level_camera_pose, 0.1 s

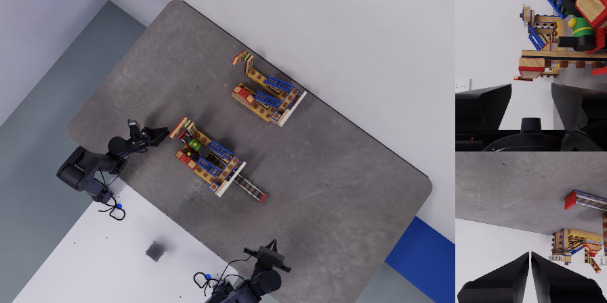R 155 1343 -150, 39 57 72, -91 12 40, 2. L -246 1383 261, 91 1 41, 0 100 -4, 48. Camera 1526, -1 99 13, 100 1 0
R539836213539557572409512540002 L439846315591501541500600496048

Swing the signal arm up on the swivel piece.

R539836213539557572409512540001 L439845314592500539501600498048
